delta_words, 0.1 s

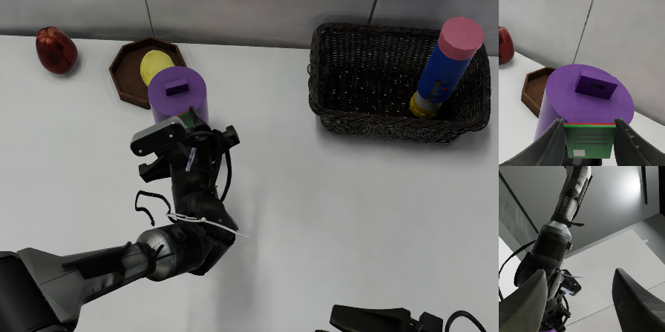R 82 615 98, -92 -15 36, 26 -92 30, 49. L -97 767 418, -19 33 92, 91 -29 29, 33. Camera 951, 0 91 41, 100 0 0

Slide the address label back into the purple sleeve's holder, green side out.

R right 0 open 1 L right 2 down 8 away 3 tipnear 2 close 11
